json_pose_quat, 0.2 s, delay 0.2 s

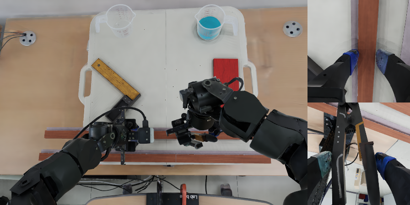R 242 -68 158, -30 1 -95, 31 -95 -10, 57. L 275 111 15, 16 -35 -92, -99 0 -17, 25. Camera 134 -7 887, 27 7 -96, 1 -100 -7
{"right": {"position": [0.242, -0.068, 0.158], "rotation": [0.029, -0.975, -0.162, 0.150], "gripper": 0.057}, "left": {"position": [0.275, 0.111, 0.015], "rotation": [0.064, 0.682, -0.704, 0.184], "gripper": 0.025}}

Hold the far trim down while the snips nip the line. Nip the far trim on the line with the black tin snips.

{"right": {"position": [0.257, -0.078, 0.174], "rotation": [0.022, -0.990, -0.132, 0.050], "gripper": 0.016}, "left": {"position": [0.275, 0.111, 0.016], "rotation": [0.063, 0.683, -0.704, 0.185], "gripper": 0.000}}
